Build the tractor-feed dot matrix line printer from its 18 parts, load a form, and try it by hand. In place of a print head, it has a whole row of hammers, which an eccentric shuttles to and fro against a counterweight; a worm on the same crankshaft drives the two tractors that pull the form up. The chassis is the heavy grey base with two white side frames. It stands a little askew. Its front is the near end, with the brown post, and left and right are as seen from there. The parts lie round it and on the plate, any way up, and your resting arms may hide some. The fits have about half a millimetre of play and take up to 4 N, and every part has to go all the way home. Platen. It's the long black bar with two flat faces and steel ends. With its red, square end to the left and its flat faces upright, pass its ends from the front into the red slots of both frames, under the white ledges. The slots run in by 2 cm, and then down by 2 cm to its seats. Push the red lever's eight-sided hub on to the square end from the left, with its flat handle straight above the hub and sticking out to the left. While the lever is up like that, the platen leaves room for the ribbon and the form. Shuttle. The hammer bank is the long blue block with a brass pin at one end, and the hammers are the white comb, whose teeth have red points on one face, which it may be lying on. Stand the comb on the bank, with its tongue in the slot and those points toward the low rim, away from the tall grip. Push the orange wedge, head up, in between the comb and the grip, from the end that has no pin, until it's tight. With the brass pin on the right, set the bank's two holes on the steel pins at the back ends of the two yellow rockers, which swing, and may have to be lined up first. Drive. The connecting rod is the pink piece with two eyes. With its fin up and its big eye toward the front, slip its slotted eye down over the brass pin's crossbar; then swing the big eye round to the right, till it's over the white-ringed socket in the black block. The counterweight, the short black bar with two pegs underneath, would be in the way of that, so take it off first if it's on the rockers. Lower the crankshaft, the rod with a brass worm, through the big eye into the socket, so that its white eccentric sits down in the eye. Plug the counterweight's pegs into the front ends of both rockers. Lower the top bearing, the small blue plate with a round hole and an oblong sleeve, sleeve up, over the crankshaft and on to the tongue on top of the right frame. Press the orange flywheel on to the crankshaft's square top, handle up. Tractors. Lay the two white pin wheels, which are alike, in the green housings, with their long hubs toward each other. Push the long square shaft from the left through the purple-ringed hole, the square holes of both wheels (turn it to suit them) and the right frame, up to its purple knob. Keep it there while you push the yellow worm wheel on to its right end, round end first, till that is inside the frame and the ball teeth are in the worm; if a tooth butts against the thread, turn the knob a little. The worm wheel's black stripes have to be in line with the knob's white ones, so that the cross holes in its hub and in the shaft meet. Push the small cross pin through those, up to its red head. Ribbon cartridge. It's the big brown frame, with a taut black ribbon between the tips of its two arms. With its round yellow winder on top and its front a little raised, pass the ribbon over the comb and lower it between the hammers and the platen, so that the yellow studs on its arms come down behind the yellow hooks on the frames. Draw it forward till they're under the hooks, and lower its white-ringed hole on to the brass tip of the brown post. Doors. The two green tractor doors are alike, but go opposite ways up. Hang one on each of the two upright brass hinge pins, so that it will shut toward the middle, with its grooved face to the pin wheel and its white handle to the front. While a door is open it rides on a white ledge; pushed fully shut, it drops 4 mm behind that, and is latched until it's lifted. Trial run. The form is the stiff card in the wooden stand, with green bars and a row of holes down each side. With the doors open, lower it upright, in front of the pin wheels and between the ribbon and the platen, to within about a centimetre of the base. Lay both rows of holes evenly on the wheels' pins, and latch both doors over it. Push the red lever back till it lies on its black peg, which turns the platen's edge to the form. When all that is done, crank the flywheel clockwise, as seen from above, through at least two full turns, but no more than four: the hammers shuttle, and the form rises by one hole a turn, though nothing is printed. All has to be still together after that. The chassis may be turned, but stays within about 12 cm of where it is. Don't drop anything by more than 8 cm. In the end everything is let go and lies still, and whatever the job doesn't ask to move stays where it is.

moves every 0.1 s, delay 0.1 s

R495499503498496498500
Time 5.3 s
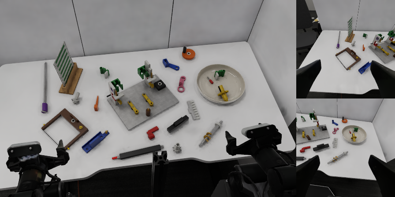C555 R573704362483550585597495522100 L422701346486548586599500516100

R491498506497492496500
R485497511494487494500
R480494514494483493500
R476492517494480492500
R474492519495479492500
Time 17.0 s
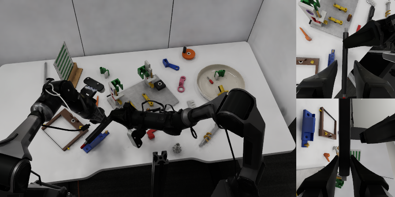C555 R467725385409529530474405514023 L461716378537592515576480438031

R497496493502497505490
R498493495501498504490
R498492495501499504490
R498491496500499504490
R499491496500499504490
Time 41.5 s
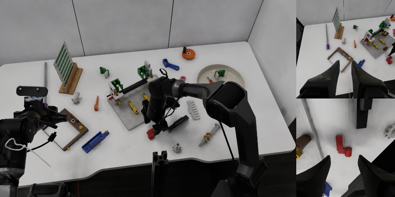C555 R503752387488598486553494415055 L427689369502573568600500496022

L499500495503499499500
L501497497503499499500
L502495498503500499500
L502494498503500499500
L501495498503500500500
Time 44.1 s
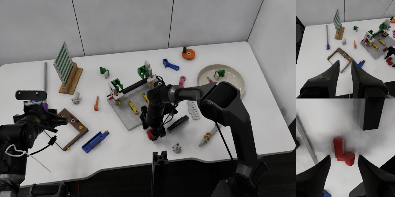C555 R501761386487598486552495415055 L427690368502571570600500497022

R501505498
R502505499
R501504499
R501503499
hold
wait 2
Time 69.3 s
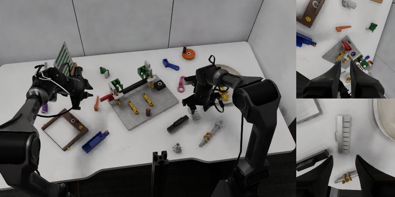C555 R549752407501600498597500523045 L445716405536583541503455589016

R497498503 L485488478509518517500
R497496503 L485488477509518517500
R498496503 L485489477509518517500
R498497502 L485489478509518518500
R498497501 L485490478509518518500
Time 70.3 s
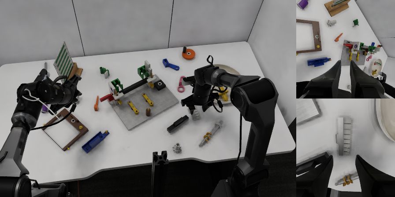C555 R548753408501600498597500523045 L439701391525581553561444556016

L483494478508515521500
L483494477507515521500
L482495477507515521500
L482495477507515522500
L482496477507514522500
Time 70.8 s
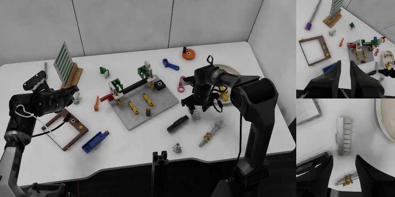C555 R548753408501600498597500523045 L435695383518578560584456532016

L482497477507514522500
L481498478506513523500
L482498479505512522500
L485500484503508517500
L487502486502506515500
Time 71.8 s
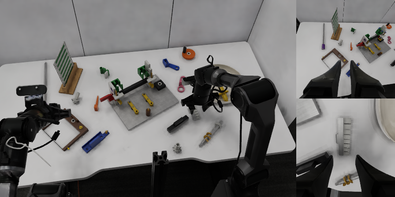C555 R548753408500600498597500523045 L429689371506571570600491501016

L492504491500502508500
L491504490500503509500
L492505492499502508500
L493506494498501506500
L493506496498499504500
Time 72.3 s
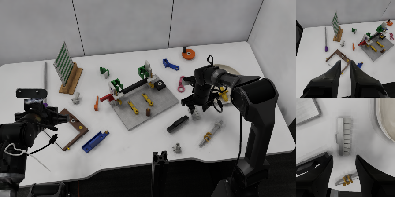C555 R548753408500600498597500523045 L428689369504569572600498496016

L494506496498499503500
L494506496498498503500
L494506497498498503500
L495505498
L497503499
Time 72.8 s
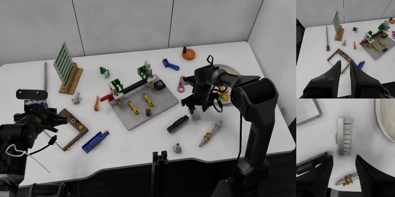C555 R548753408500600498597500523045 L427690368502570571600501497016

hold
hold
hold
hold
R500504500503500501500
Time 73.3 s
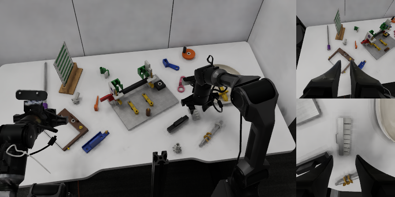C555 R548753408500600498597500523045 L426690368501571571600501498016

R500508499507500502500
R500513498510500502500
R499515498511500502500
R499516500509500501500
R499515501507500501500
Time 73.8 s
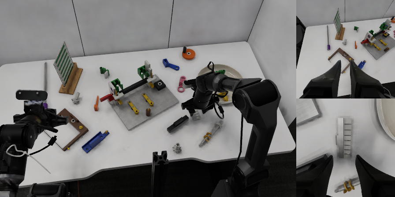C555 R548756408498600508597500522045 L426690368501571571600501498016

R500512500505500501500
R501512500
R501513499
R502514499
R503515498
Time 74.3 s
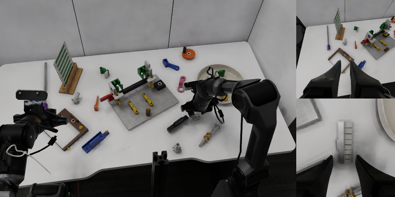C555 R547759409496599515598501522045 L426690368501571571600501498016

R503515498
R503512498
R503509497
R503507497
R503507496
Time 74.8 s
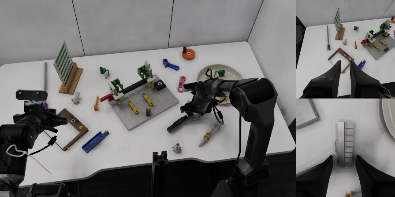C555 R547761409496599515598501522045 L426690368501571571600501498016

R503507496
R503507496
R502506497
R501503499
hold
hold
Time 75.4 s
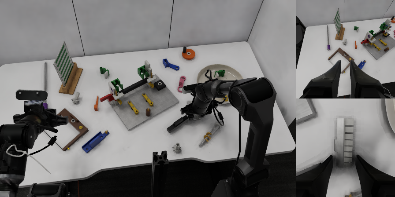C555 R548763409497599514597500523045 L426690368501571571600501498016

hold
R500500500500501500460
R500500500500500500460
R500500500500500500470
R500500500500500500473
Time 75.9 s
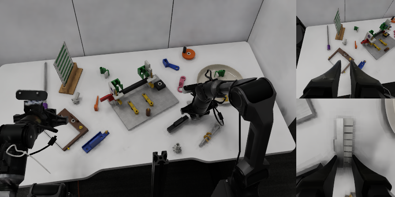C555 R548763409497599514597500522027 L426690368501571571600501498016

R500500500500500500473
R500500500500500500473
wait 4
R499487500 L506505507499505500500
R498474501 L512511515498509501500
R496461504501497500490 L518516522497513502507
R493453507503495501490 L521519527497514502507
R492456507503494501490 L520517525497513502500
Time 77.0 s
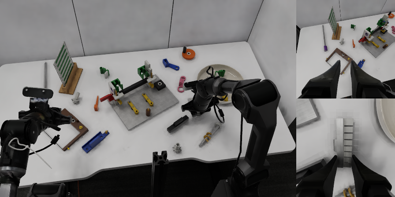C555 R548756409497599514597499523027 L429694372506573568599503488020

R488464509505490501490 L521520526497514502500
R484471512507486500490 L522524527497515501500
R484477512508486500490 L519522523498513501500
R483481512508485500490 L519524523498513501500
R482483514509484500490 L519526524498513501500
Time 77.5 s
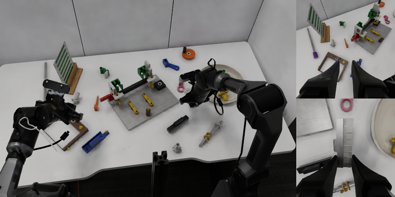C555 R544746413495598520593498537027 L437703381516577562595505469022

R483484514510485501490 L517525522499512501500
R480484517511483501490 L517529521499511502500
R478484518512482500490 L516533521498511502500
R480484516511484500490 L513527518499509502500
R478485517512483500490 L511526515499507502500
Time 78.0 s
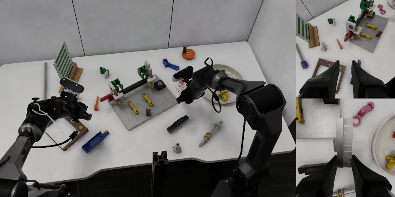C555 R538743417490595528583493555028 L444716389523581555588506454022

R476486517513481500490 L510526514499507502500
R472485519515479499490 L507519510499504501500
R471485519516478499490 L504510506
R470484518516478499490 L502503503
R469484517516478499490 L501501502
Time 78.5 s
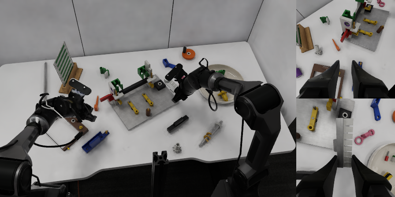C555 R530740423482590539566482573028 L446724393525582552585507447022

R468483516516478498490 L501501502
R468483515517478498490 L501501502
R467483513517478498490
R467482513517479498490
R466481511517479498490
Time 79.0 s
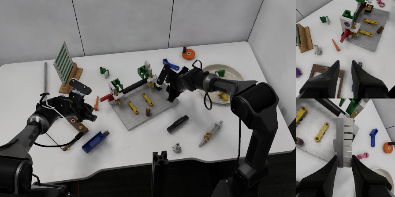C555 R519737427472583548542465584028 L447724393525582551585507448022

R466481511518479499490
R466481509518479499490
R465480508519480499490
R464479506519481499490
R464479505518482500490
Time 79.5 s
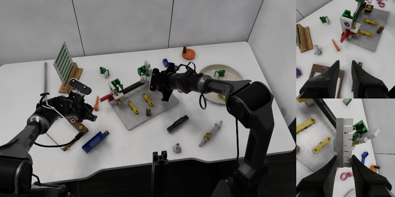C555 R507733430460573555515446583028 L447724393526582551585506448022

R464479504519481499490
R464478502520481499490
R464477501520481499490
R464477499520482499490
R464477498521482499490
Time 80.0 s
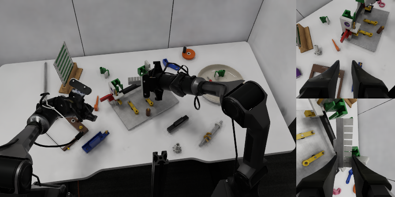C555 R496729430449563558494430571028 L447724393526582551585506448022

R464477496521482499490
R465477495521483500490
R465476494521484501490
R465476492522484501490
R466476491522484501490
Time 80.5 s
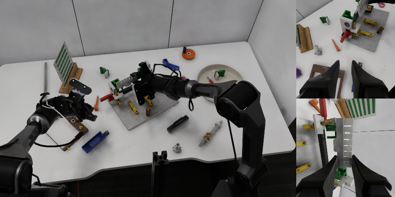C555 R484725428436550558476415547028 L447724393526582552585507448022

R467476489522485501490
R467476488522485501490
R467476486523485502490
R467476485523485502490
R468477483523486503490
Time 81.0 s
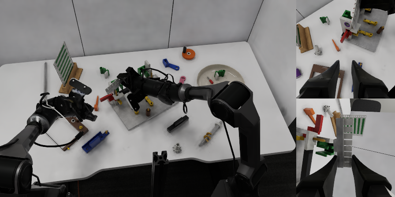C555 R471720423423535554467406513028 L447724393526582552585507448022

R469478482523486503490
R470481480524487504490
R471483479524487504490
R475494481521490504490
R480503484517492504490
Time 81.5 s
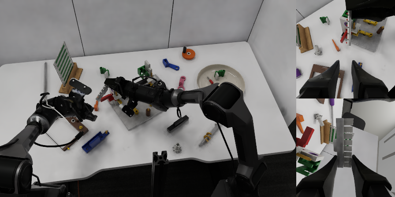C555 R461717416414521546468407482028 L447724393526582552585507448022

R485507488513494504490
R490503493509496504490
R495502497505499504490
R498501499503500503490
R499502500502501503490
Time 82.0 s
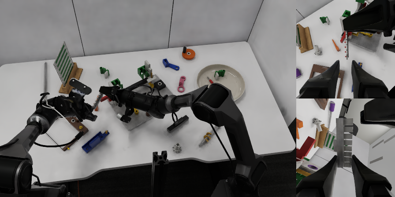C555 R456723411409512541472411464028 L447724393526582552585507448022

R500503500
R500503501
R500502501
R500502501
R501500502
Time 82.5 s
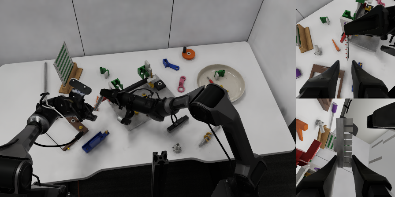C555 R456726411409511541473411463028 L447724393526582552585507448022

R501498502
R501496502
R500494502
R500494502
R500494503
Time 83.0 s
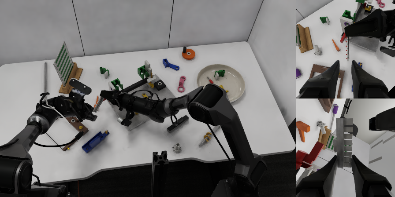C555 R456728410409511540473411463028 L447724393526582552585507448022

R501494503
R500494502
R500495501
R500496501
R500497501
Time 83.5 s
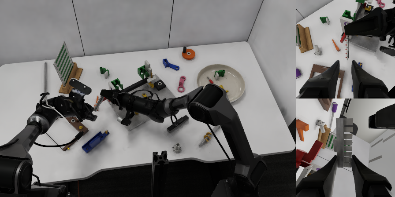C555 R456727411409510541474411463028 L447724393526582552585507448022

R500497500
R500497500
R500498500
R500498500
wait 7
L503507504501499500500
L506512508501498500500
L505511507
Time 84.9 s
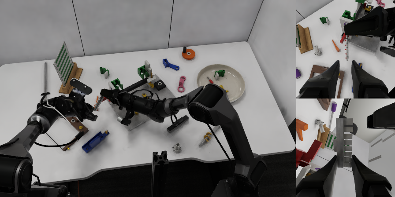C555 R456727411409509541474411463028 L447724394526582552585507447022

L504512506501497500500
L503512505
L503512504
L502510502
L502509502
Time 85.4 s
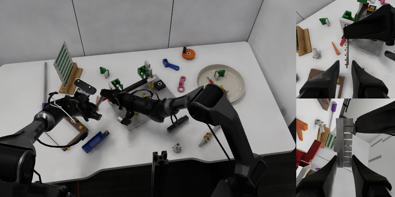C555 R456727411409509541474411463028 L449728398524581554586509449022

L501509502
L501510502
L502510502
L501508501
L500505499
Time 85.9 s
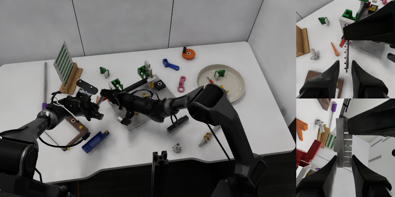C555 R456727411409509541474411463028 L450731399524581554586508450022

L500504498
L499503498
L499503498
L499503497
L499503498
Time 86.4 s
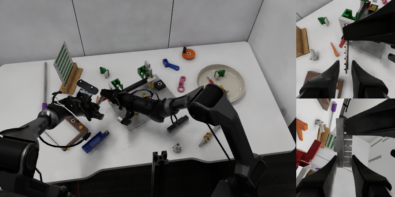C555 R456727411409509541474411463028 L450732400524581554586508450022

L499502499
hold
hold
L500500500500500500478
L500500500500500500478
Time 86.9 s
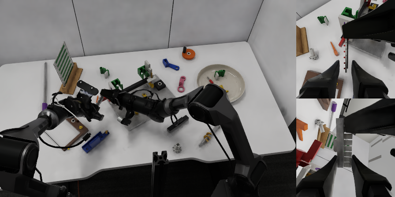C555 R456727411409509541474411463028 L450732399524581554586508450016

L500500500500500500491
L500500500500500500495
L500500500500500500495
L500500500500500500495
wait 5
R500500501
R500500501500500500514
R500500500500500500512
R500500500500500500510
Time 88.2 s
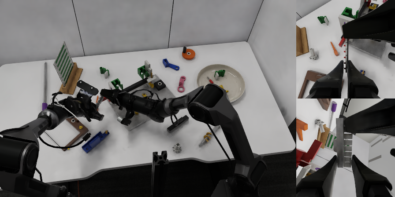C555 R456727411409509541474411463029 L450732399524581554586508450006

hold
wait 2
R508500496
R514499493
R516499491
R512501494
